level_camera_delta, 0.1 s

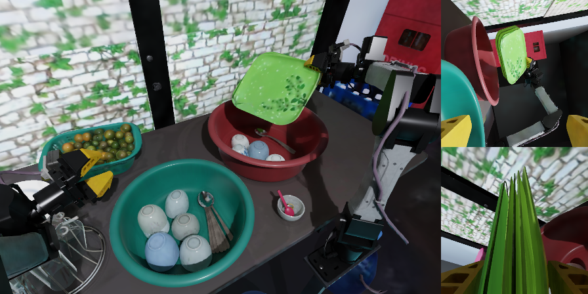R 293 330 754, -86 13 49, 36 84 40, 44. L -275 397 373, 66 -8 75, 6 -99 -15, 74. Camera 651, 0 67 74, 100 0 0

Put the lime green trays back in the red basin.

R523502507506505496456 L500500500500500500501
